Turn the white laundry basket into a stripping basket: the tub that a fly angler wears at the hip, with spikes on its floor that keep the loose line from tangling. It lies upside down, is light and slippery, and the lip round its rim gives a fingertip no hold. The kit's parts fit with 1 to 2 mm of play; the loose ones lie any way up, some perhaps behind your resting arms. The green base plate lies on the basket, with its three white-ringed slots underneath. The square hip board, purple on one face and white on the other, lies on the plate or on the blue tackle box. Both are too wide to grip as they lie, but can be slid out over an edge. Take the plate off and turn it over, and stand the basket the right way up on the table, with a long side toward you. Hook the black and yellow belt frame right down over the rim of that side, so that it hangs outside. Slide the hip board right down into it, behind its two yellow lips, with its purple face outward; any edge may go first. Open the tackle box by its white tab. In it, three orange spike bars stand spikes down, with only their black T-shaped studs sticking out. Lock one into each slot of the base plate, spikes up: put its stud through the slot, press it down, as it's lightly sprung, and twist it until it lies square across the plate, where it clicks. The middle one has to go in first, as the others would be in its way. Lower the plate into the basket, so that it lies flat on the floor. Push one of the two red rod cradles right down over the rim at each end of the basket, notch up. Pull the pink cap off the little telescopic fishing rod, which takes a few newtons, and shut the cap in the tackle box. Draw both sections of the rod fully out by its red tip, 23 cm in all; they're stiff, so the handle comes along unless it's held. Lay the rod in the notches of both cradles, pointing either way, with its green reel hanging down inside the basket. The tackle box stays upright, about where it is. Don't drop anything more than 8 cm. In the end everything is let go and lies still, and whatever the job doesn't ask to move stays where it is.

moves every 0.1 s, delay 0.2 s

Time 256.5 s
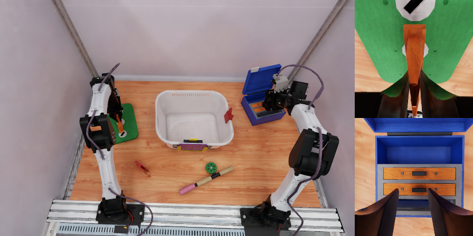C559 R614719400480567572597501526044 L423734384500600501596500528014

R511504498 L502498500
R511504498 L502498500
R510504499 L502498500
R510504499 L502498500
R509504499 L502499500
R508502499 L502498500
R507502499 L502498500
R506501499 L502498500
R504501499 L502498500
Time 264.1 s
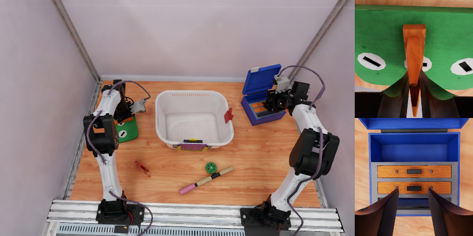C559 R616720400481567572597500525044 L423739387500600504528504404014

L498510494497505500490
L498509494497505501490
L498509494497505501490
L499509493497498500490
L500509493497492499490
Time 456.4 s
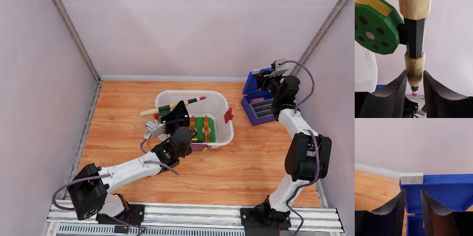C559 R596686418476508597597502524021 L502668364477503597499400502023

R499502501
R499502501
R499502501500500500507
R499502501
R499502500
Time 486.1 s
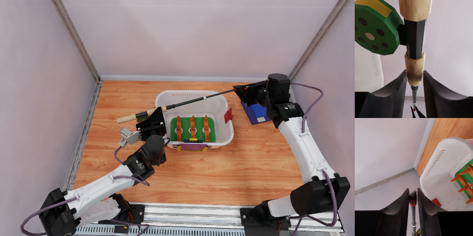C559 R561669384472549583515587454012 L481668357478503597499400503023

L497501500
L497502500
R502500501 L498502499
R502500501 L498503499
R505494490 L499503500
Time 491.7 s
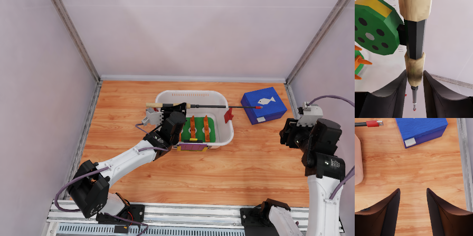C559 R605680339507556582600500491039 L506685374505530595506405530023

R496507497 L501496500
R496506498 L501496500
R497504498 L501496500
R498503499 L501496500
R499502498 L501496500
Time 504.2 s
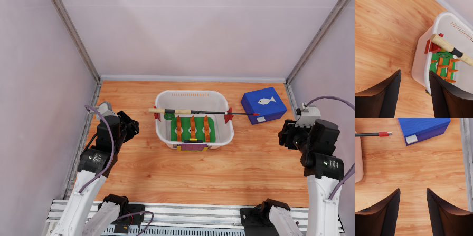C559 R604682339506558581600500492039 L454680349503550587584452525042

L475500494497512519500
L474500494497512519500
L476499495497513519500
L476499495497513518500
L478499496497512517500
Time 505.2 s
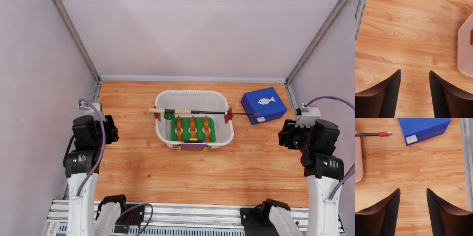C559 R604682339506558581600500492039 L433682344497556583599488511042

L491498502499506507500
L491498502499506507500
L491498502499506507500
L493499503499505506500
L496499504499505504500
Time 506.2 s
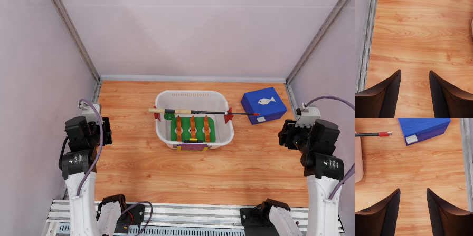C559 R604682339506558581600500492039 L428682342496558582600500505042

L499498505
L500498505
L499498505
L499498505
L499498505
L499498505
L499498505
L499498504
L500498503
L500498502
L500498502
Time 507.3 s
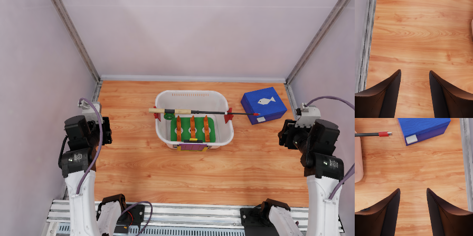C559 R604682339506558581600500492039 L428682343497558581600500503042

L500498502
L500498502
L500498502
L500498502
L500498502
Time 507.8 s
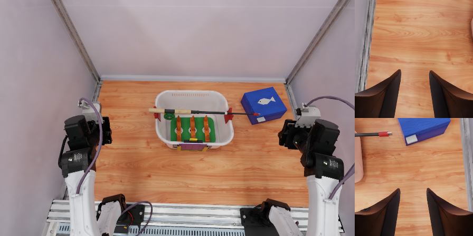C559 R604682339506558581600500492039 L428682343497558581600501503042

L500498502
L500498501
L500498501
hold
hold
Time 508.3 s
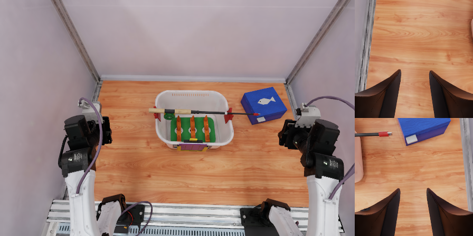C559 R604682339506558581600500492039 L428682343497558581600501503042

hold
hold
hold
hold
hold
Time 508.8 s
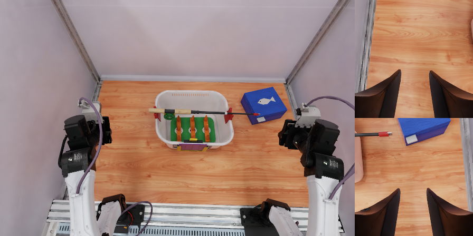C559 R604682339506558581600500492039 L428682343497558582600501503042

done
